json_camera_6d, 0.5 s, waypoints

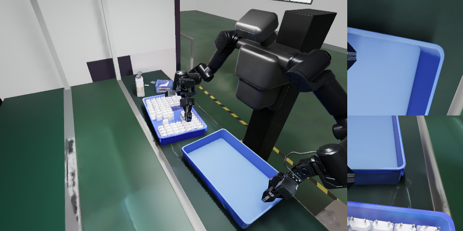R 84 22 1046, 7 100 -7, -40 9 91, 0. L 375 335 756, -42 74 52, -60 -66 46, 0. Camera 801, 0 -80 -60
{"right": {"position": [0.084, 0.022, 1.046], "rotation": [-0.913, 0.034, -0.407, -0.403, 0.093, 0.911], "gripper": 0.000}, "left": {"position": [0.375, 0.335, 0.756], "rotation": [-0.684, 0.118, -0.719, -0.597, -0.658, 0.460], "gripper": 0.000}}

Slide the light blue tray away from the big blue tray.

{"right": {"position": [0.084, 0.022, 1.046], "rotation": [-0.913, 0.035, -0.407, -0.403, 0.093, 0.911], "gripper": 0.000}, "left": {"position": [0.397, 0.368, 0.741], "rotation": [-0.686, 0.118, -0.718, -0.601, -0.647, 0.468], "gripper": 0.000}}
